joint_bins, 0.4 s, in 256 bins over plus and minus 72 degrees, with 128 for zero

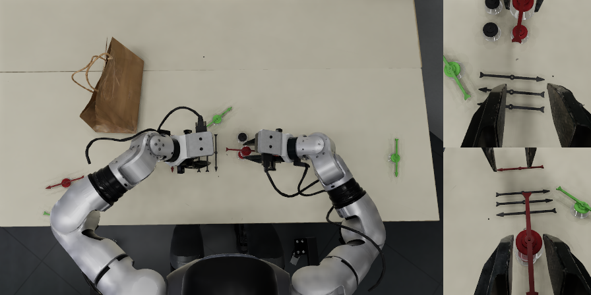R joints -42 -49 32 2 28 22 63, 282 -55 68, 6 82 -56, 100 -8 0, 23. L joints -71 60 -60 -11 -45 42 -47, 273 42 82, 4 -60 -80, -100 -7 1, 33. Camera 149 7 860, 18 0 -98, -2 -100 0

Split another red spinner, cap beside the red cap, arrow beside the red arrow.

121 140 135 139 122 123 130 0 127 113 126 134 128 133 136 105
